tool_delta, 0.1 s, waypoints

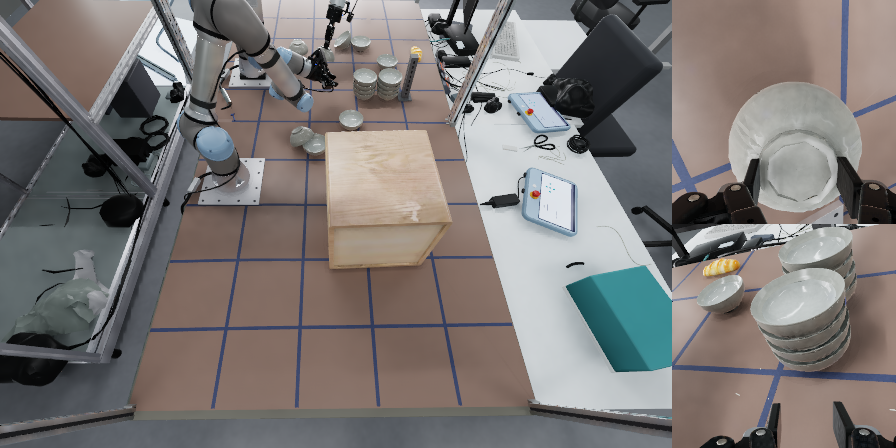R 6 873 1266, 72 59 37, 26 27 -93, 39. L -37 856 1523, -28 88 -39, -11 -43 -90, 56. Camera 997, 1 88 48, 100 -2 0

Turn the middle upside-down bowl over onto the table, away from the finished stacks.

R540480396518509519501 L535589484454482519461
